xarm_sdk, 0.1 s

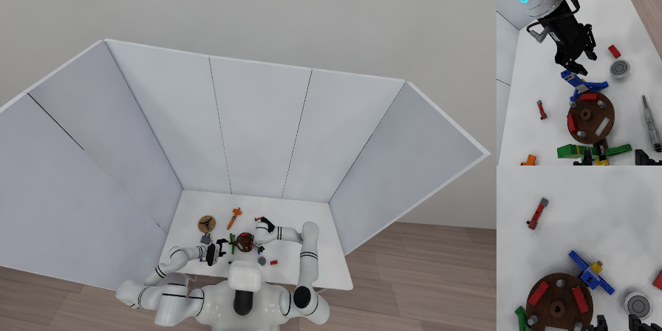R 291 -67 147, 8 4 -100, -70 -71 -8, 33. L 277 122 188, 34 -52 -78, -86 17 -48, 57. Camera -51 -41 1334, 63 2 -77, 2 -100 -2
right.set_servo_cartesian([290.5, -66.5, 147.1, -175.2, -1.5, -44.4])
right.set_gripper_position(455)
left.set_servo_cartesian([276.7, 122.3, 187.5, -148.3, -23.0, -114.8])
left.set_gripper_position(780)

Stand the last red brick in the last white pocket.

right.set_servo_cartesian([270.3, -92.3, 143.6, -176.2, -0.7, -53.4])
right.set_gripper_position(438)
left.set_servo_cartesian([283.7, 117.7, 187.4, -155.3, -20.3, -112.7])
left.set_gripper_position(787)
